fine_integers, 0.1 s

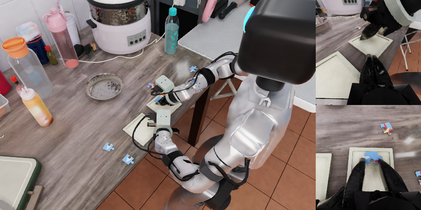R 335 -83 18, 63 -17 -76, -26 -97 0, 28. L 286 -10 12, 41 -84 -36, -90 -44 0, 0. Camera 57 466 741, 30 -56 -78, -88 -47 0
33536,-8350,1848,28394,-3678,10482,2814,28590,-959,1200,18576,-11650,12740,0

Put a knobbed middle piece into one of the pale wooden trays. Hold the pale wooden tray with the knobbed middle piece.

33714,-8363,1782,28377,-3692,10468,2124,28306,-898,829,18740,-11718,12382,7
